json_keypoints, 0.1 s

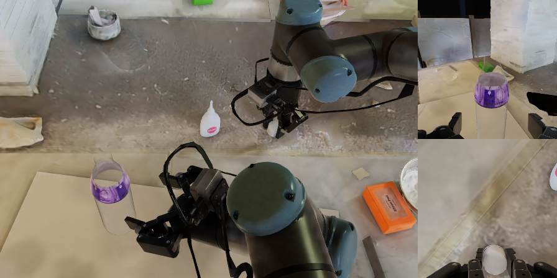R 620 -187 10, 0 -1 -100, 76 65 0, 34. L 345 67 153, 46 79 -40, 86 -50 0, 87. Camera -11 -12 748, 63 -3 -78, -1 -100 3
{"right": {"points": [620.6, -186.2, 130.0, 600.0, -204.3, 10.2, 641.0, -169.6, 9.9]}, "left": {"points": [289.7, -27.9, 201.5, 391.1, 40.3, 153.2, 298.6, 94.0, 153.3]}}

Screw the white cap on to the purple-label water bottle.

{"right": {"points": [599.0, -172.0, 184.7, 591.5, -179.4, 64.8, 606.5, -166.1, 64.7]}, "left": {"points": [289.9, -27.9, 201.6, 391.4, 40.4, 153.5, 298.4, 94.2, 153.5]}}
